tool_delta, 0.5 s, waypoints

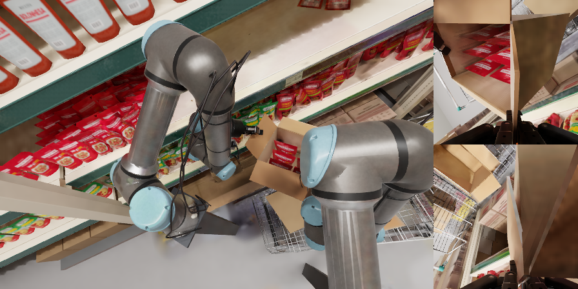R 265 887 264, 42 64 64, -86 4 51, 6. L 4 821 423, 73 68 13, -67 65 37, 4. Camera 771, -21 89 41, 97 23 0

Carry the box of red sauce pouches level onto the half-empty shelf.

R461501499492499494494 L493484480501494492496
